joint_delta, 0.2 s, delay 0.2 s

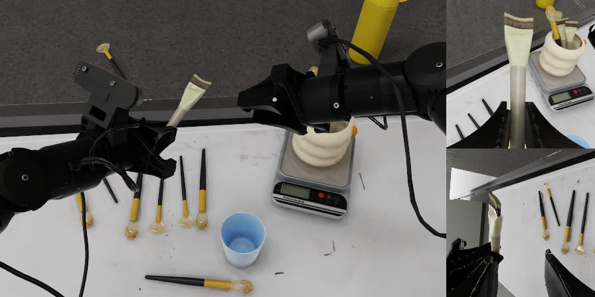R joints 9 96 -81 64 59 -11, 382 -63 295, 33 82 -47, 11 -53 -84, 38. L joints -26 80 -61 -40 23 35, 364 61 268, 64 -56 -52, -62 -78 9, 11. Camera 8 -8 717, 59 -2 -81, -4 -100 0

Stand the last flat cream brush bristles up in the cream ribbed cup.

R509537482541552515501 L473487543430476552489
